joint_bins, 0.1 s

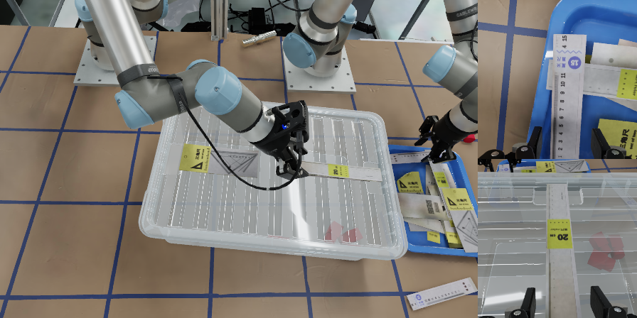R joints 116 -61 93 -148 -55 -50, 523 203 200, 7 67 -74, 100 -10 0, 56. L joints -45 -101 -122 -49 93 -51, 407 614 70, -6 1 -100, 99 10 -6, 51. Camera 870 7 830, -49 6 -87, 2 100 6

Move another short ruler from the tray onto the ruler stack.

128 128 127 129 129 126 162 128 128 128 128 128 128 150
